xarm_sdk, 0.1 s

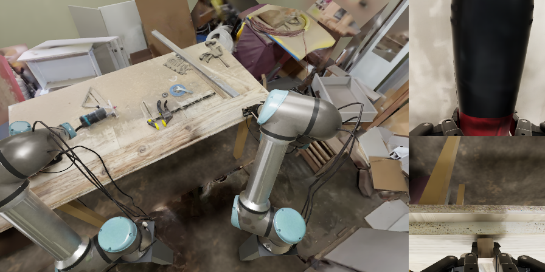R 680 -272 41, 65 34 -67, -46 89 1, 22. L 358 869 24, -19 38 -91, -90 -43 1, 62. Camera -143 -10 1034, 55 -1 -84, -4 -100 -2
right.set_servo_cartesian([680.2, -271.6, 41.0, 179.4, 47.6, -153.1])
right.set_gripper_position(209)
left.set_servo_cartesian([357.8, 868.5, 23.7, 179.2, 24.9, -65.1])
left.set_gripper_position(598)

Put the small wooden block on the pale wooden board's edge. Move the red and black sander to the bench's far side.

right.set_servo_cartesian([679.8, -272.5, 40.6, 179.3, 47.7, -153.3])
right.set_gripper_position(2)
left.set_servo_cartesian([358.5, 869.5, 23.7, 179.5, 25.2, -64.8])
left.set_gripper_position(211)
